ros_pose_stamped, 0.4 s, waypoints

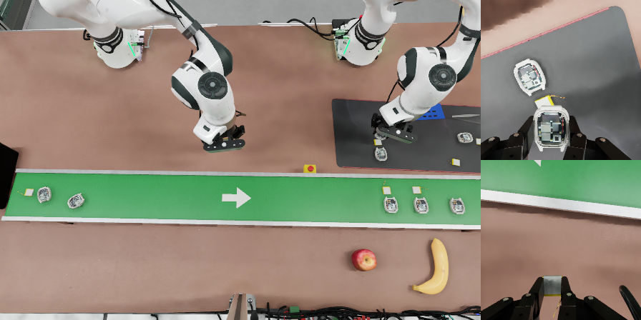R 462 -40 134, -2 2 -100, 12 -99 -2, 24. L 408 532 77, -2 2 -100, -39 -92 -1, 42. Camera 859 22 1055, -33 -1 -94, 0 100 -2
right_pose: {position: {x: 0.4616, y: -0.0402, z: 0.1337}, orientation: {x: -0.998, y: -0.061, z: 0.008, w: 0.012}}
right_gripper: {position: 0.0239}
left_pose: {position: {x: 0.4084, y: 0.5315, z: 0.0771}, orientation: {x: -0.980, y: 0.200, z: 0.014, w: 0.008}}
left_gripper: {position: 0.0419}

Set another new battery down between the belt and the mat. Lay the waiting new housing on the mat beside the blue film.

right_pose: {position: {x: 0.4552, y: 0.0342, z: 0.1004}, orientation: {x: -0.999, y: -0.043, z: 0.000, w: 0.003}}
right_gripper: {position: 0.0001}
left_pose: {position: {x: 0.4084, y: 0.5865, z: 0.0745}, orientation: {x: -0.993, y: 0.115, z: 0.001, w: 0.000}}
left_gripper: {position: 0.0011}
